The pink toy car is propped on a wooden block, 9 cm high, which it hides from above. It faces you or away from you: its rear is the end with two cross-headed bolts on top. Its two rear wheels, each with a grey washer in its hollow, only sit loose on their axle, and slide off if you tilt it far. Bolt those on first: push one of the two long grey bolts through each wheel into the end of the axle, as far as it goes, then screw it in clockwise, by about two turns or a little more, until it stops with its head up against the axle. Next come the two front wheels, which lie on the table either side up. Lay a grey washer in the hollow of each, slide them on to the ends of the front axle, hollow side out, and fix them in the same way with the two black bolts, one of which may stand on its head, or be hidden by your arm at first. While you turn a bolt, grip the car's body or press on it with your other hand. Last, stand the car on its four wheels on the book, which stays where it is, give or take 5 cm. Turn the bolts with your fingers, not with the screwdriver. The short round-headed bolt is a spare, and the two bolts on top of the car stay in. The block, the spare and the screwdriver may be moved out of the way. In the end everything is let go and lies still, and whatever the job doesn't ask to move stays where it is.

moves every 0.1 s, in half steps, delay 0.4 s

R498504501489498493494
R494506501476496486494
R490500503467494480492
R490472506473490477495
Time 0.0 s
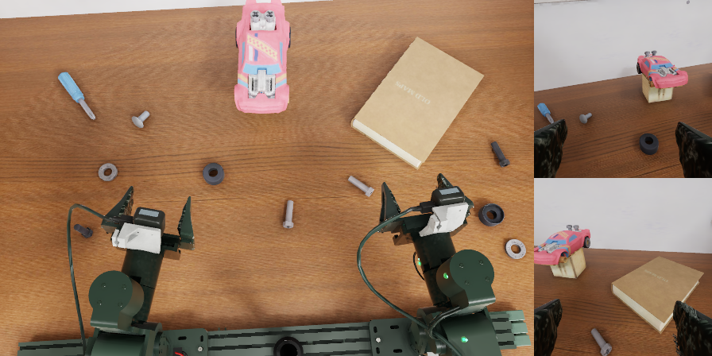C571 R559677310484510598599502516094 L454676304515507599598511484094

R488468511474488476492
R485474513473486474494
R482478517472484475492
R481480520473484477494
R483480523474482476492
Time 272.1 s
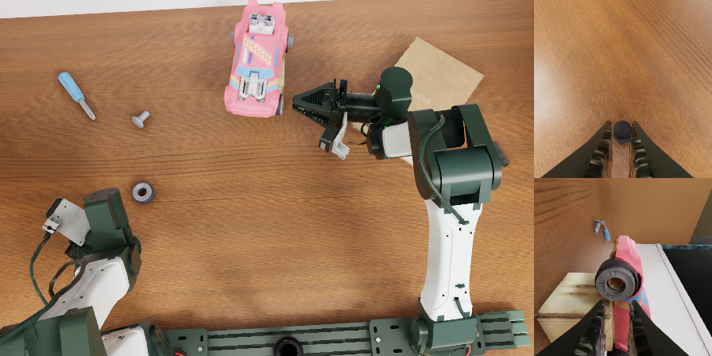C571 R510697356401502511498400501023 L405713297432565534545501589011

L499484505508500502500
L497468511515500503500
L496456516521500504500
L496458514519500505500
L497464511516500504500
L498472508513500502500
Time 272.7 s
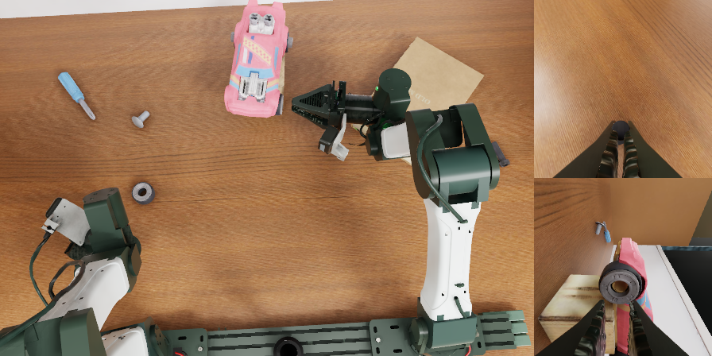C571 R510697356401502510498400502023 L405712298432564535545499589011

L499476505511500503500
L499480505508500502500
L500480504508500502500
L500480504508500502500
L499478505510500501500
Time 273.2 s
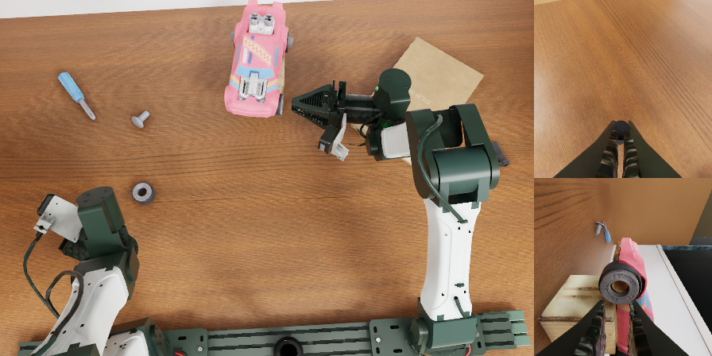C571 R510697356401502510498400503023 L405704300430558543546490588011

L498482504508500502500
L499488503
L501494502
L500496500
hold
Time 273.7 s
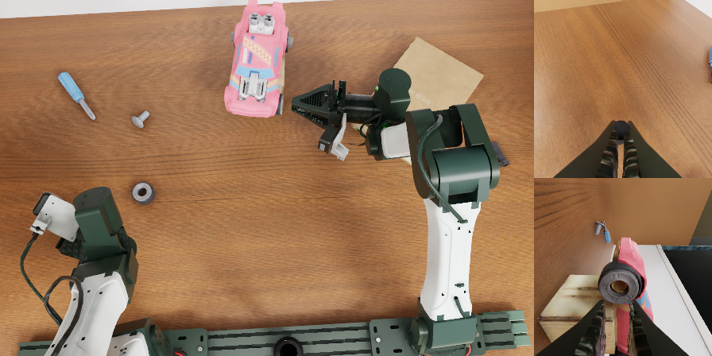C571 R510697356401502510499400502023 L405701301429554546546485588011

hold
hold
hold
hold
hold
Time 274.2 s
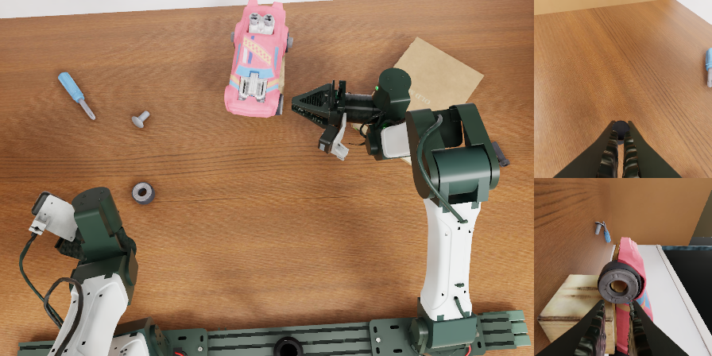C571 R510697356401502510499400502023 L405700302429553547546485587011

hold
R496500500
R490500499
R487498498
R487500501
R488500503502504499500
R487500505
R488500507502506499500
R491500508502508499500
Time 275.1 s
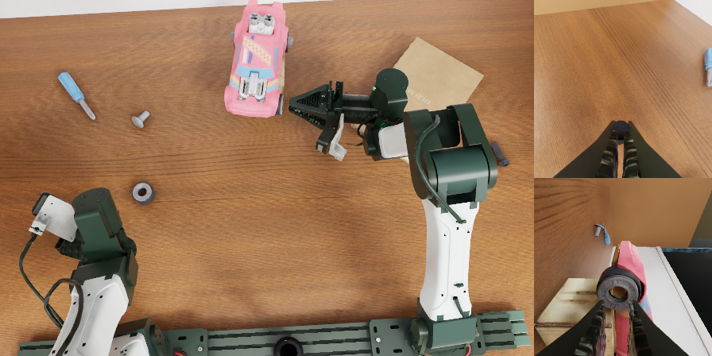C571 R508697355400502508499400502023 L405700301429553547546484587011

R493498508502508499500
R496496509504506500500
R498496508504506500500
R497494506504506500500
R495496507504506500500
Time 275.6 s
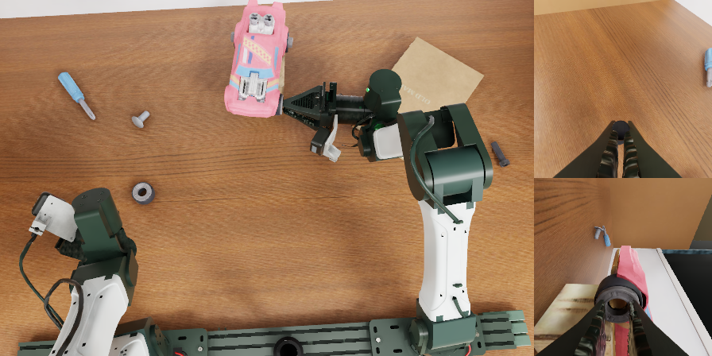C571 R505697355400502509498400502023 L405700301429553547546484587011

R495498507502506499500
R497500506500506500500
R498502508499506498500
R500502507
R499500505
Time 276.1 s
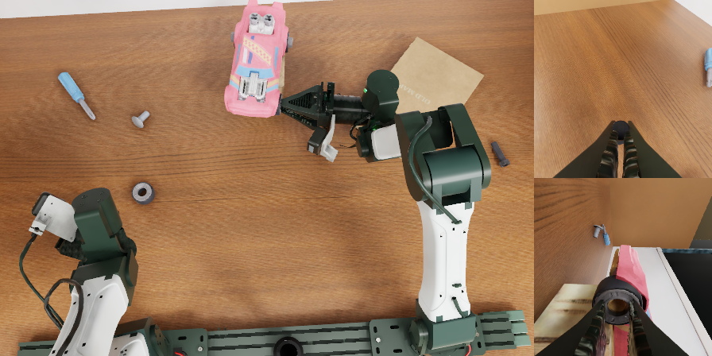C571 R504697355400502510498400501023 L405700301429553547546484587011

R505498504
R511498503502502499500
R517498502
R524498502500500500500
R536498510500504500500
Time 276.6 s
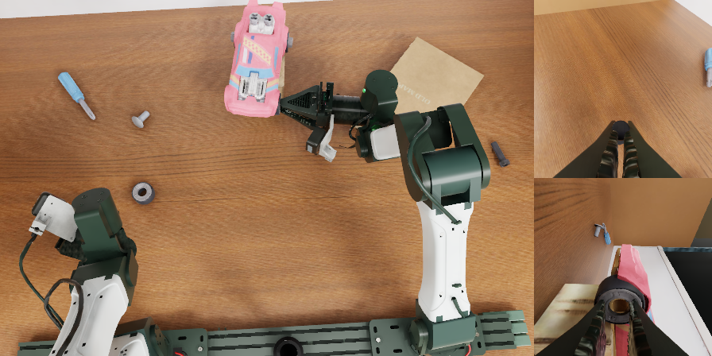C571 R504697356401502510498400502023 L405700301429553547546484587011

R547498517500506500500
R550498519500510500500
R536498514500508500500
R529498511500506500500
R527498510
R529498511500506500500
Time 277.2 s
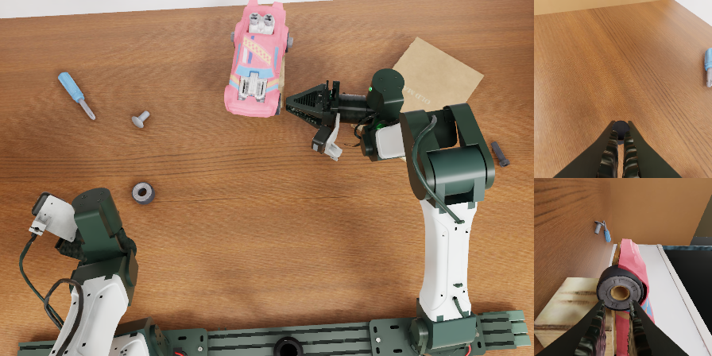C571 R508697357401502512498400502023 L405700301429553547546484587011

R530498513500508500500
R528498512500508500500
R528498512500508500500
R528498512500508500500
R524500509500506500500
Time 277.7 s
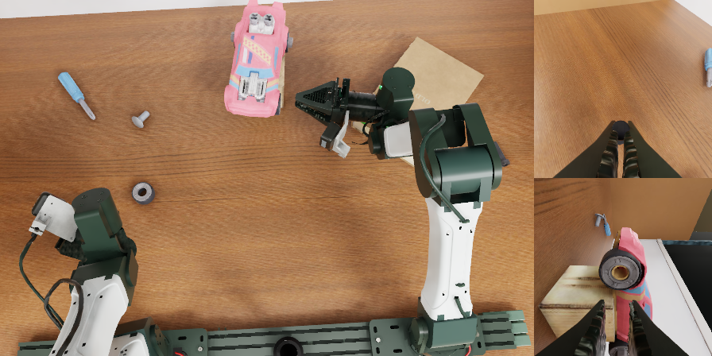C571 R512697359401502515498400502023 L405700301429553547546484587011

R517500506
R512500505
R512500505
R512500505
R512500505
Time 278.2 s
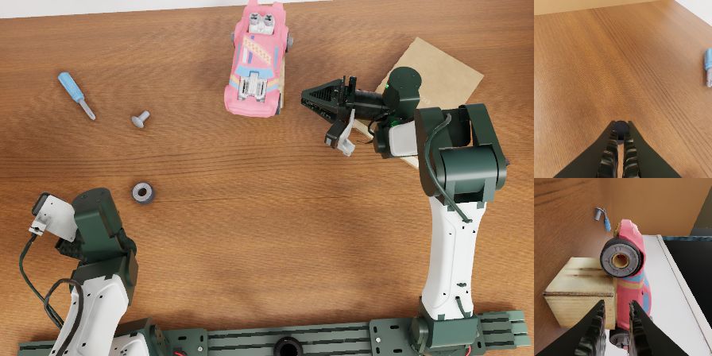C571 R515697360401502517498400501023 L405700301429553547546484587011

R511500503
R507500500
hold
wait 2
R505496476487504501500 L520502514498508489500
R508490454474508503500 L538502526495518480500
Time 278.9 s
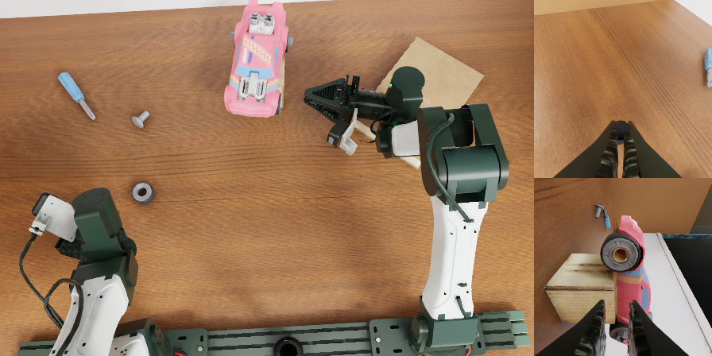C571 R516697361402502518498400501023 L405700301429553547546484587011

R508480431462514506500 L557494539495526468500
R506460427458516508500 L570474557506530462500
R505466453467514507500 L554470554513522470500
R494470453467514507505 L561472546509522467500
R485474442461516509505 L569476536502524464500
R486474452469514506500 L558470536506518471500
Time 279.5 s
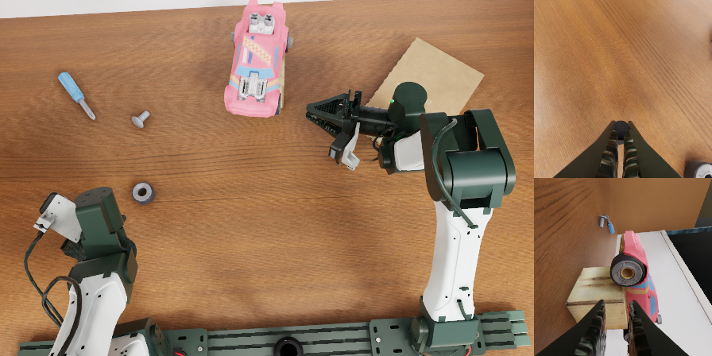C571 R517698352402503521500401515023 L410704301439565546551488585011

R475472450468514509500 L562468540509518467500
R473476442464516509500 L568470534502520464500
R475480445468514509500 L560472532503516468500
R472476447468516509505 L564472535502516467500
R468478445465518511505 L569478532497516463500
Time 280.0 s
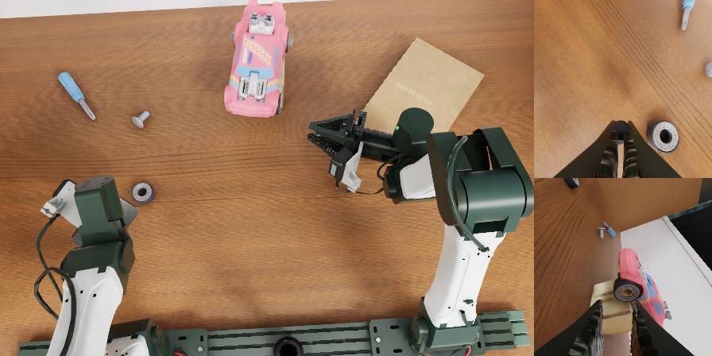C571 R517694340404505529506408538027 L421702305461577551559478577011

R468480449468516509500 L564480530499516466500
R465480451468518512500 L565478532499514466500
R459482450468520512500 L565480529495514464500
R457482446468518512500 L566480531495514464500
R464482449468520512505 L575476533492516458500
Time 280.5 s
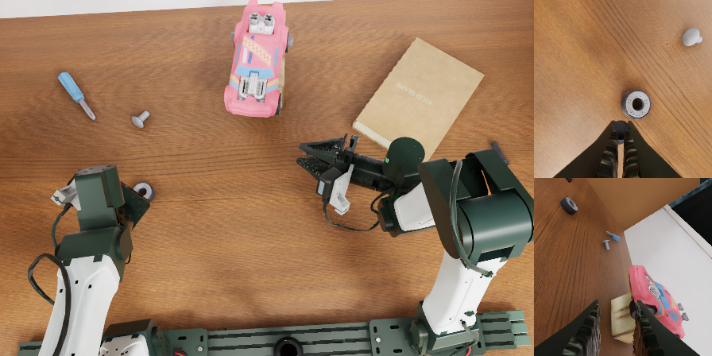C571 R510692326406508534513418556031 L432701308483585550562470572011

R469482451469522514505 L585474532489518453500
R484488468475520510500 L592472532489516449500
R498492492485516506500 L596470530488516447500
R506492506493514504500 L598468529485514446500
R503496501497508502500 L598466529482514446500
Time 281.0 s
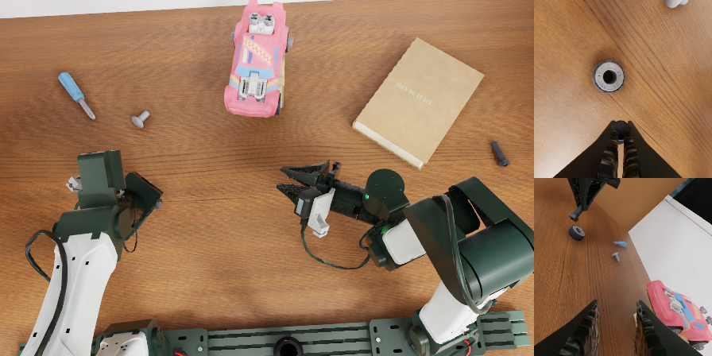C571 R501690313408510538521432570035 L443700310506590543561463570011

R500496496 L599464528481512444500
R499496494 L599466528481512444500
R499494494 L600466525479510443500
R500496496 L597466525476510447500
L574470520483506459500
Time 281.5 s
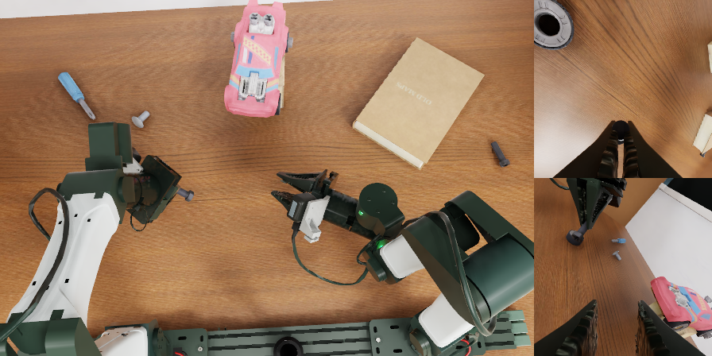C571 R501689313411510544528436572035 L456698314533589531556455570011

L567470519485504462500
L560472516484504465500
L560474516483504466500
L551476512484504472500
L546476512486502476500
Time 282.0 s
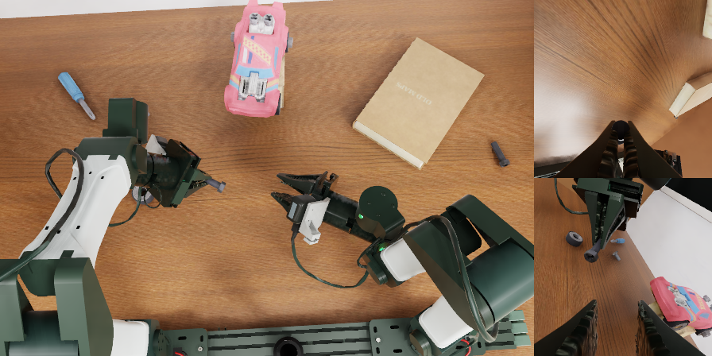C571 R501689312411510545529437572035 L471696317560579516546450573011

L542476513487502477500
L539478512488502479500
L537480511488502479500
L534480511489502481500
L534480511489502481500
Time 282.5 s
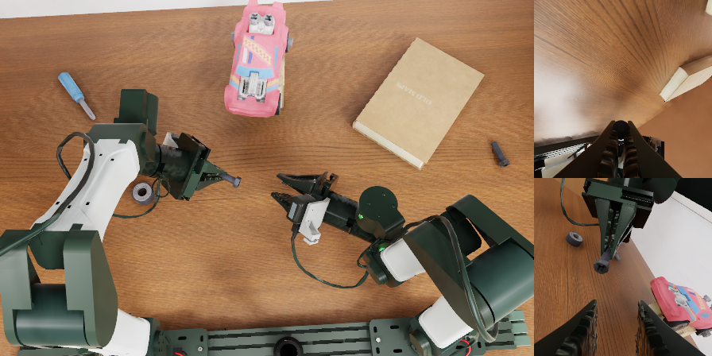C571 R501689312411510545529437572035 L478694319570571509541450576011

L531480510490502483500
L526482508492502486500
L520484507494500490500
L518484508495500491500
L517486506493500492500
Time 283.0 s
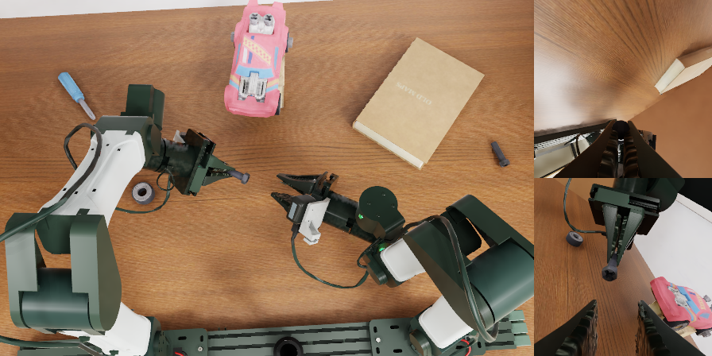C571 R501689312411510545529437572035 L482694320575566505538451578011

L517486506494500494500
L513490506497500495500
L506494503
L503498501
hold
